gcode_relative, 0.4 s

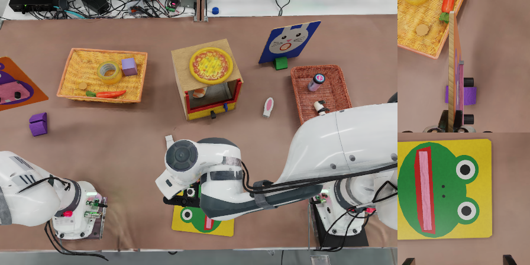R 37 58 202, 1 0 -100, 10 99 0, 84. L 381 751 397, -1 -18 -98, -95 -30 7, 5. Camera -98 23 1034, 35 0 -94, -1 -100 -1

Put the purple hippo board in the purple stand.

T1 G91 G1 X0.0 Y0.0 Z0.0 A0.0 B0.0 C0.0 S84.3
T2 G91 G1 X-15.4 Y18.7 Z-30.8 A0.6 B-1.9 C-1.4 S0.0
